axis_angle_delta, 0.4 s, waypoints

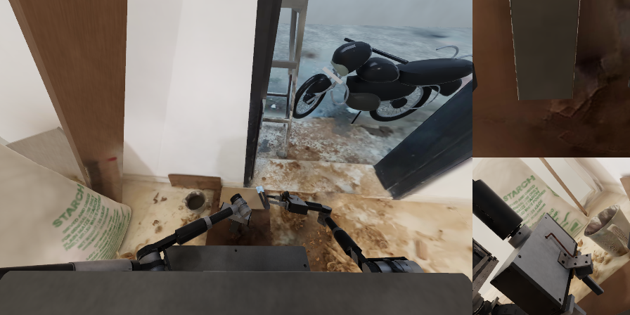R 504 -177 248, 13 99 11, 71 -1 -71, 75. L 442 1 80, -2 0 -100, -34 -94 0, 73. Base. Camera 145 1 1020, 63 0 -77, 0 -100 0

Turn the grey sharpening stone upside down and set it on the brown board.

right position: 0.0 0.0 0.0; gripper: 7.5
left position: 1.0 0.6 -5.7; rotation: 0.11 -0.58 -0.80 2.0; gripper: 7.2
base: 0.0 0.0 0.0
